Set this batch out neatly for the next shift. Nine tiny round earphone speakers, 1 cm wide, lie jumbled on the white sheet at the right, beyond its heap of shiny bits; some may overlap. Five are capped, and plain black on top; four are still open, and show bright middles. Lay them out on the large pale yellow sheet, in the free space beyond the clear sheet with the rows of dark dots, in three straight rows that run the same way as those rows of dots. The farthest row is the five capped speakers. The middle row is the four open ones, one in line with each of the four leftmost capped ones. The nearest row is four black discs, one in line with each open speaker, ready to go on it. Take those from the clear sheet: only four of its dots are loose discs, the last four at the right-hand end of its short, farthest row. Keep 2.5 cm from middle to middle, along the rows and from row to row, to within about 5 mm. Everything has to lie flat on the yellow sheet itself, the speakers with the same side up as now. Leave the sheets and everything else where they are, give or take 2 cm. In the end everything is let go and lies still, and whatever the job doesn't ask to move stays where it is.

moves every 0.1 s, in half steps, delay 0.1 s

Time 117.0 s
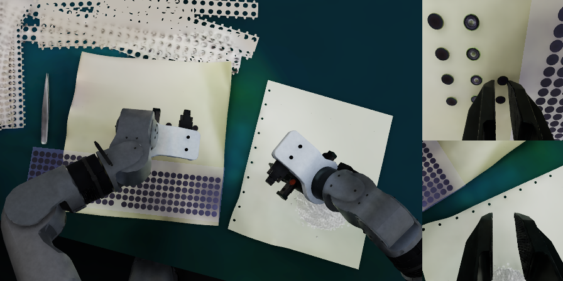C580 R527694278450577540564501577018e577660228 L475714283500600499489499401012e446656256

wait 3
L500494500
L500486500
L486482497
L470480494
L443484487
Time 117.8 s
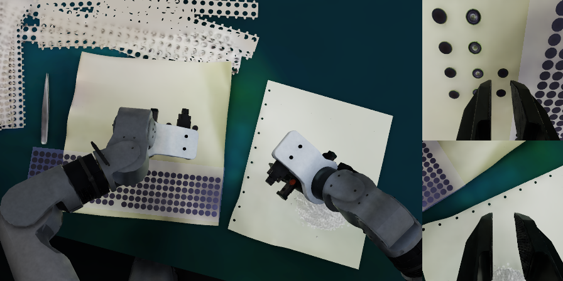C580 R527694278450577540564501577018e577660228 L473712284500600499490499401015e444654255

L429486484
L419492481
L421494481498504496500
L439502486500504496500
L457508493500504496500
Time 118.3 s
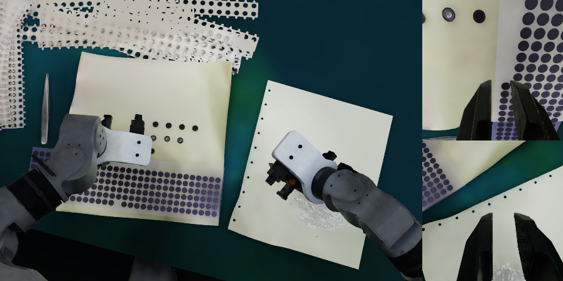C580 R527694278450577540564501577018e577660228 L455710280499600498491498400015e432650247

L480514497
L490516501
L498512500
L498506500
L498504498
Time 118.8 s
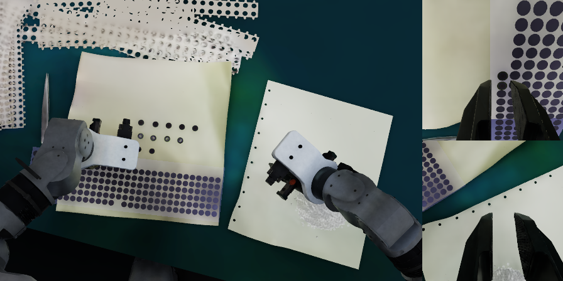C580 R527694278450577540564501577018e577660228 L451712279501600498489498401015e430650244

L498502498
L498502498
L496502498
hold
hold
hold
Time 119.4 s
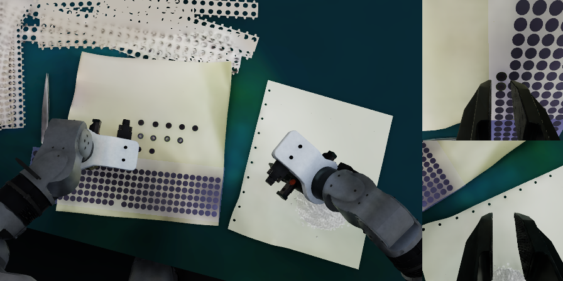C580 R527694278450577540564501577018e577660228 L451713279501600498489498401015e430650244

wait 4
L500504500
L500508500
L500510500
L502510500
L502506500
L502504500
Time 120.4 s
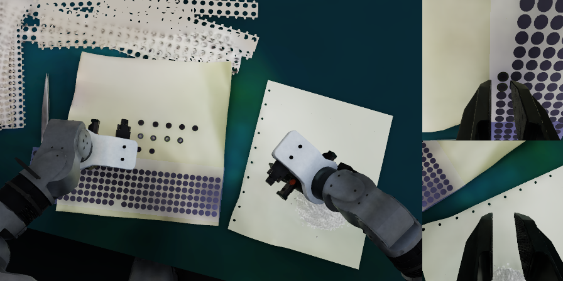C580 R527694278450577540564501577018e577660228 L451714279501600498490498401015e430651244

L502504500
L502504498
L504504498500502500490
L504504498500502500490
L502504496
L502504496
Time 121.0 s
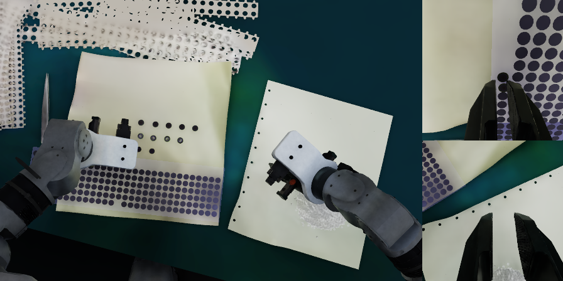C580 R527694278450577540564501577018e577660228 L451714280501600499490499401008e430651244

L502504496
L502504496
L502496496
L502490498
L502482498
L500472500
L496474504
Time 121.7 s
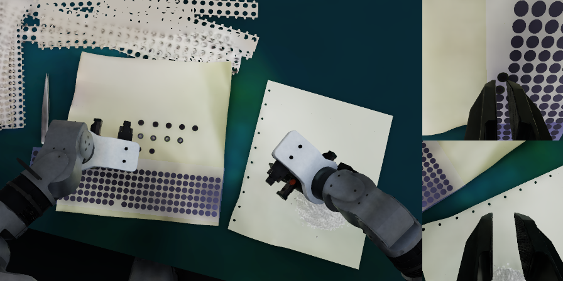C580 R527694278450577540564501577018e577660228 L451713279501600497488497401008e430651244

L496482506
L498488508
L498488508
L498488508
L499488510
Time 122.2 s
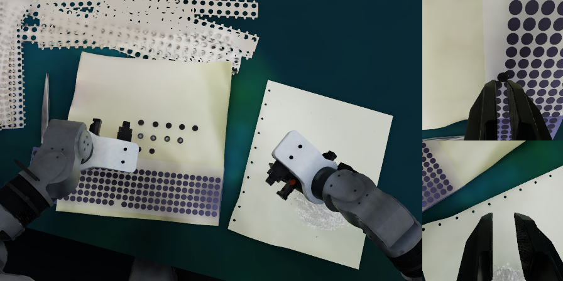C580 R527694278450577540564501577018e577660228 L451712278500600497488497401008e429649244

L498492508
L498496504
hold
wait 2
L516496503
L536492506
